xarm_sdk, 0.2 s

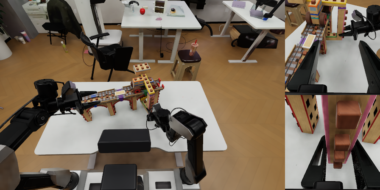R 374 -131 86, 87 41 -28, 42 -91 0, 31. L 281 139 336, 41 -88 -22, -91 -42 -2, 56. Camera -86 -54 804, 62 -4 -78, -4 -100 1
right.set_servo_cartesian([374.3, -131.0, 85.6, -179.9, -73.9, 24.8])
right.set_gripper_position(284)
left.set_servo_cartesian([280.7, 139.2, 336.5, -176.0, -77.2, -69.0])
left.set_gripper_position(503)

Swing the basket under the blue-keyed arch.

right.set_servo_cartesian([380.0, -150.0, 85.8, -179.9, -73.9, 31.4])
right.set_gripper_position(257)
left.set_servo_cartesian([280.8, 138.9, 336.3, -176.0, -77.2, -69.0])
left.set_gripper_position(507)
